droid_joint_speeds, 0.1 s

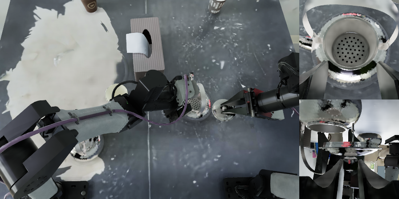R joints -8 83 53 -63 -35 82, 231 -216 128, 4 58 -81, -100 3 -3, 17. L joints -49 110 55 28 26 13, 267 -105 76, 18 -89 -41, -98 -20 0, 60. Camera 45 19 728, 34 -1 -94, -2 -100 0

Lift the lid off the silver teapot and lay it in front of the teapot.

[0.11, -0.68, -0.57, 0.00, 0.09, 0.23, 1.00, 0.01, -0.09, -0.03, 0.06, 0.05, -0.02, 0.31]
